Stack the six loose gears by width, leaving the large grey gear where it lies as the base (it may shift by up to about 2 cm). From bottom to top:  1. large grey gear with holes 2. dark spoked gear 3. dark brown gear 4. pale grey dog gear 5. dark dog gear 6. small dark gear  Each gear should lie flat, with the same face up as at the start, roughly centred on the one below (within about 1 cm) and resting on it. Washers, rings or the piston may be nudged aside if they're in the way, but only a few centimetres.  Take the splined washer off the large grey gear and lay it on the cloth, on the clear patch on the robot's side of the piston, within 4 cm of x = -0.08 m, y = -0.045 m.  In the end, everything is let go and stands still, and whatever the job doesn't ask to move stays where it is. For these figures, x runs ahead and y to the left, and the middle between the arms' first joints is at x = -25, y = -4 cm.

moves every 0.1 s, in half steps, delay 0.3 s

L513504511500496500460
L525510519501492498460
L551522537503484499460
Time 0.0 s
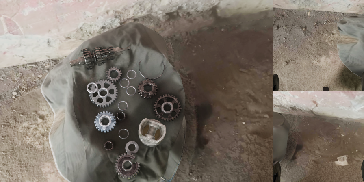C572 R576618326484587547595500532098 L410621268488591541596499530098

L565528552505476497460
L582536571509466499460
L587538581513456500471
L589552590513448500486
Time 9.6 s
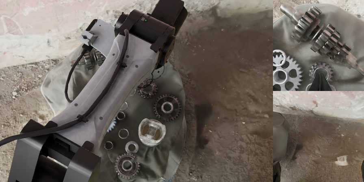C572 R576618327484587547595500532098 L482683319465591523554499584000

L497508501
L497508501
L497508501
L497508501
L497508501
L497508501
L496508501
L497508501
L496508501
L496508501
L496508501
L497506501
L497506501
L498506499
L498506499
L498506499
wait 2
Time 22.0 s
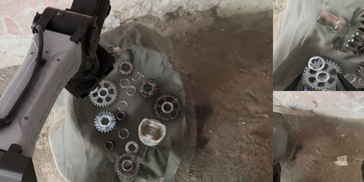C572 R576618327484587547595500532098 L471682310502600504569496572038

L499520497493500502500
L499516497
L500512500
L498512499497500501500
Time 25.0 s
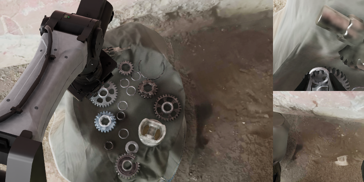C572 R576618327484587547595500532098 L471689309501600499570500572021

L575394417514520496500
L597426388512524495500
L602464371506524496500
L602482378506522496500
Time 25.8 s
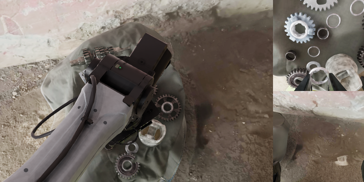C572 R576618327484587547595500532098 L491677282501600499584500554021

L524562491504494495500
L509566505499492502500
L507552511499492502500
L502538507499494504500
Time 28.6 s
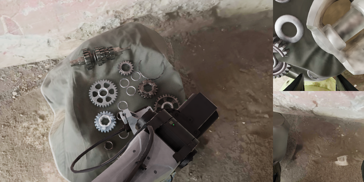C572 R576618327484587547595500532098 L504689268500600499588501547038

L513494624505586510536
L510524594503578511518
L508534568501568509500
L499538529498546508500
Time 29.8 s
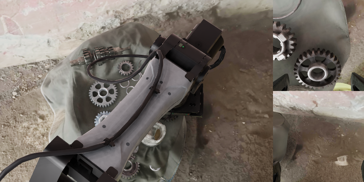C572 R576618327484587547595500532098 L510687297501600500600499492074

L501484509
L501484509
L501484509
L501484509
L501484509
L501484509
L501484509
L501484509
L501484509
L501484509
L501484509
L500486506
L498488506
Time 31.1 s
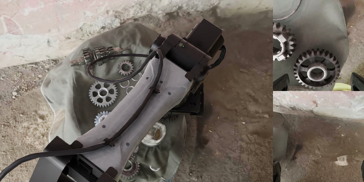C572 R576618327484587547595500532098 L511687298501600501600499492074

L499490504
L499490504
L499490504
L499490504
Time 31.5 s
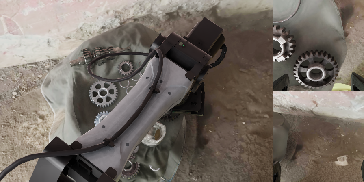C572 R576618327484587547595500532098 L511686298502600502600498491074

L499490504
L493502502500500500500
L490516499497500501500
L489528496494500504500
L489540490490500505500
L490548486489500507500
L490552484487500508500
L490546484489500507500
L492538487492500506500
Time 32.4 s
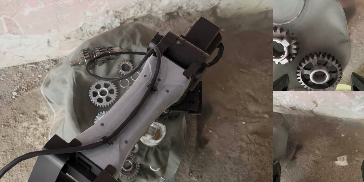C572 R576618327484587547595500532098 L510688299501600501600499491074

L493528489492500504475
L494528487492500504475
L495528488492500504486
L493530489492500504492
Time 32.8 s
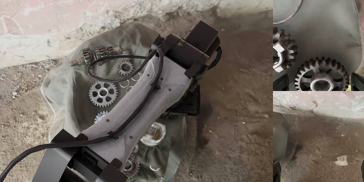C572 R576618327484587547595500532098 L509691298499600498600501491068

L494530487492500504492
L493530489492500504492
L497488495501500498490
L503448503509500490490
L492404504509502490490
L480360504511504491490
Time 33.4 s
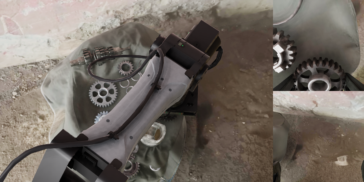C572 R576618327484587547595500532098 L510691298499600499600501491057

L436370517513512492490
L394400529513520494490
L358444530511526497490
L349478533508530501490
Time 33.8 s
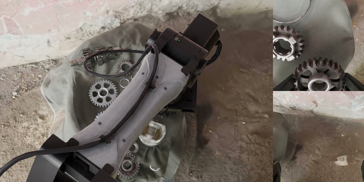C572 R576618327484587547595500532098 L508683300501600501599499490057

L381508531508532501490
L416516534513534500490
L464528522509528499490
L494536511503520499490
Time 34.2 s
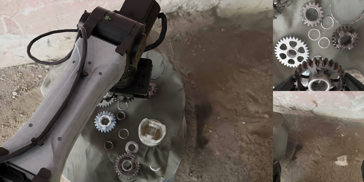C572 R576618327484587547595500532098 L484675304501600503599499484057

L510520507503512497490
L511516506503508497490
L511514499
L509514497
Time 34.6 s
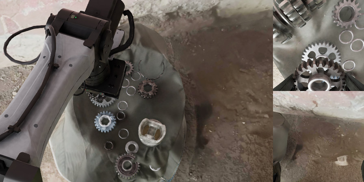C572 R576618327484587547595500532098 L475680307501600503597500474057

L508512496
L508510496
L508510496
L508510496
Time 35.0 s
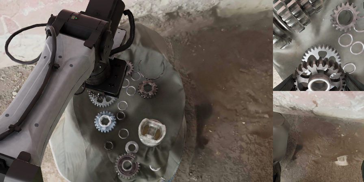C572 R576618327484587547595500532098 L475681308501600504596500472057

L508510496
L508510496
L508508496
L508506496
L507504498
L507502498
L505502497
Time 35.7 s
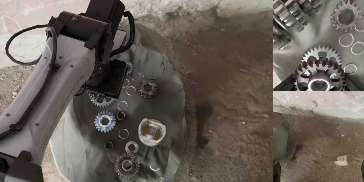C572 R576618327484587547595500532098 L475682308501600504596500471057

L505500497
L505502497
L504500499
L504500499
L505500497
L504500499
L505500497
L504500499
L504500499
L504500499
L507506498497500501490
L509512499496500501490
L509512499
L506510500496500501490
L504506501
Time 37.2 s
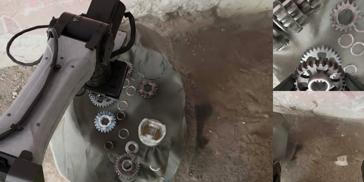C572 R576618327484587547595500532098 L476682308501600504596500471057

L503502503498500499490
L504506501497500501490
L502510501496498501490
L502508501
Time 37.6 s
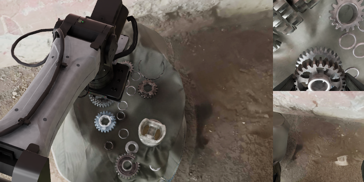C572 R576618327484587547595500532098 L476685307500600501595500470057

L504506501496498501490
L504506501
L504506501
L503510499496500501490
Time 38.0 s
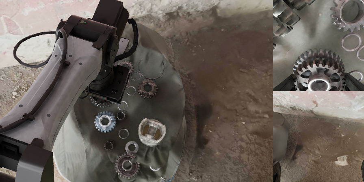C572 R576618327484587547595500532098 L476688306499600499595500470057

L501514496
L501518496493498502490
L500500500500500500490
hold
hold
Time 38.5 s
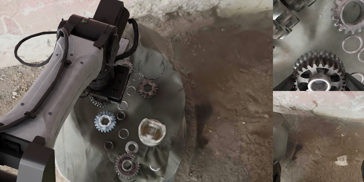C572 R576618327484587547595500532098 L476689306499600498595500470057

hold
L500502500500500500517
L500502500500500500517
L500502500500500500513
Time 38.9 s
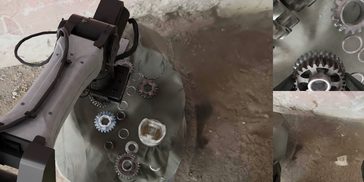C572 R576618327484587547595500532098 L476689306499600498595500470057

hold
L499502496
L499502496
L502470501505498497500
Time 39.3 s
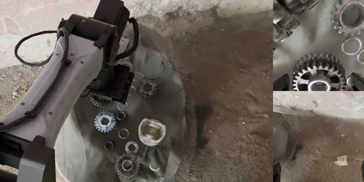C572 R576618327484587547595500532098 L476689307499600499595500470073

L502436507513498494500
L509398480514500494500
L515362452514502494500
L532380399513506492493
L546422357511510493493
L553470330507510492500
L558488338509508490500
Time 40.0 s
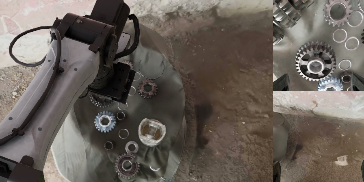C572 R576618327484587547595500532098 L477681306501600504595500469073

L552514397513502487500
L546538443515496486500
L528558486507492492500
L514568502498490499500
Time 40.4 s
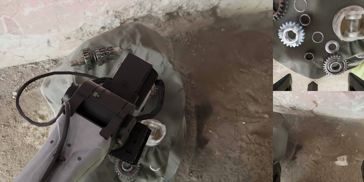C572 R576618327484587547595500532098 L484673278502600504591500459067

L512540514498492499500
L510522514
L506502508
L504494506
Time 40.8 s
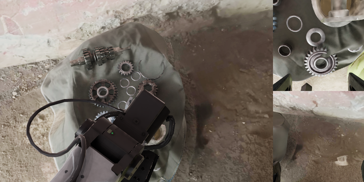C572 R576618327484587547595500532098 L488683269504600504591498459067

L503496505
L503496505
L503496503
L503496503
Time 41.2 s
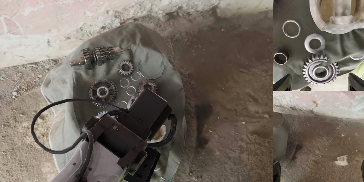C572 R576618327484587547595500532098 L489685269504600504591498459067

L501496503
L501496503
L501496503
L501496503
L501496503
L501496503
L501496503
L501496503
L501496503
L501496503
L501496503
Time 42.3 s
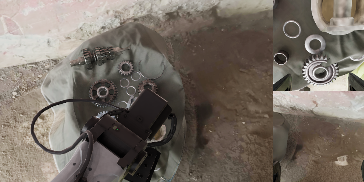C572 R576618327484587547595500532098 L489685270504600504592498461067

L501496503
L501496503
L501496503
L501496503
L501496503
L501496503
L503510499497502503500
L501522496494502506500
L498534493489500507500
L494548487486500510500
L491550482484500512500
L490546484486500512500
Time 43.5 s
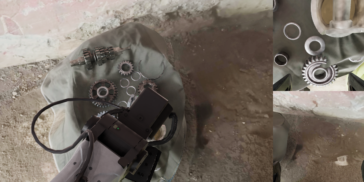C572 R576618327484587547595500532098 L489685270504600504592498461067

L492540485489500509500
L494532487489500507500
L495524488492500506474
L495524490492500506474
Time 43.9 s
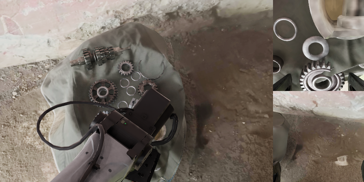C572 R576618327484587547595500532098 L488690269500600499592500461067

L494524487492500506486
L494524487492500506492
L494524487492500506492
L494524487494500506492
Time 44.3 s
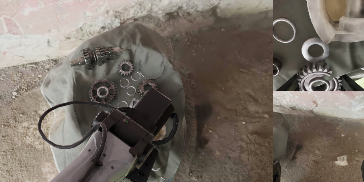C572 R576618327484587547595500532098 L488691269499600498592500461049

L501482498505500497490
L510440509519500487490
L501400521519500487490
L492372531516500488490
L473408571508502496490
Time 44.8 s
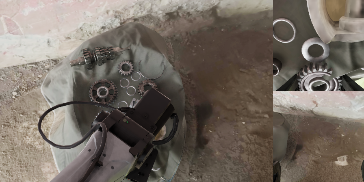C572 R576618327484587547595500532098 L488690269499600499592500461049

L454458603501502503490
L438500621495504509490
L439524623492506512490
L449524612493510510490
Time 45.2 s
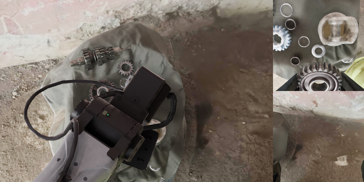C572 R576618327484587547595500532098 L489672279508599511593496463049

L458516604496512507490
L471532564491512508490
L480554529482510509490
L487554496480508508490
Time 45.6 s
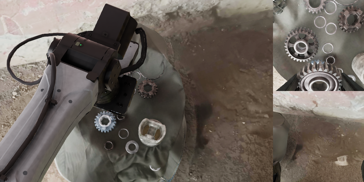C572 R576618327484587547595500532098 L481673299506599511594499465049

L494540487485506508490
L495518490492504504490
L498508493495504503490
L497508495
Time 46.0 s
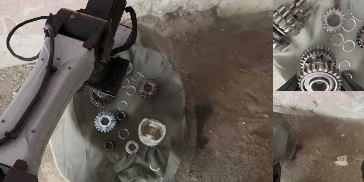C572 R576618327484587547595500532098 L477678308503600507593499463049

L497508495
L497508497
L499508497
L499508497
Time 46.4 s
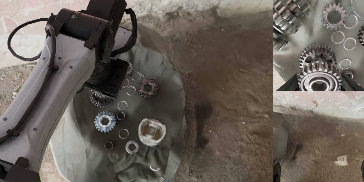C572 R576618327484587547595500532098 L477678308503600505593499462049

L499510497
L499510497
L499510497
L499510497
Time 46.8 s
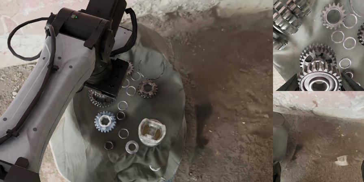C572 R576618327484587547595500532098 L477678308503600505592500462049

L499512497
L499512497
L499510497
L499510497
L499510497
L499510497
L499510497
L499510497
L499508497
L499506497
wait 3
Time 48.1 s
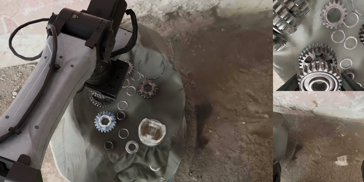C572 R576618327484587547595500532098 L476679307502600504592499461049

L498506499
L496512499497500501490
L496512499
L497518497495500503490
L499518496
L499518496
L497518497495500503490
L497520497
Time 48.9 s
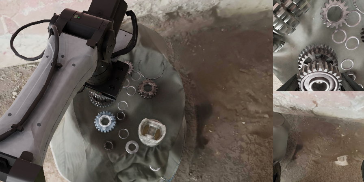C572 R576618327484587547595500532098 L476681307502600503592499461049

L497522497495500503490
L497520495495500503490
L497518497
L497516497495500503490
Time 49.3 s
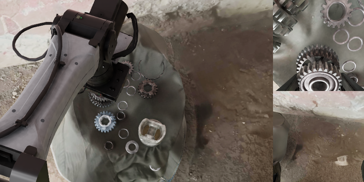C572 R576618327484587547595500532098 L476683307501600501592499461049

L497520495
L497522495495500503490
L497518495
L497522495495500503490
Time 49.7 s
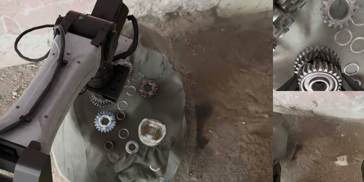C572 R576618327484587547595500532098 L476686306500600498592499461049

L496528492492500504490
L496532492492500504490
L500500500500500500490
hold
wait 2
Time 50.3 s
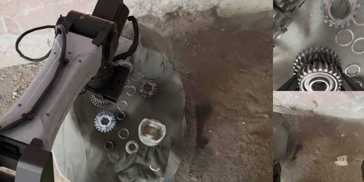C572 R576618327484587547595500532098 L476686306500600497592499461049

L500502500500500500519
L500502500500500500519
L500502500500500500513
hold
hold
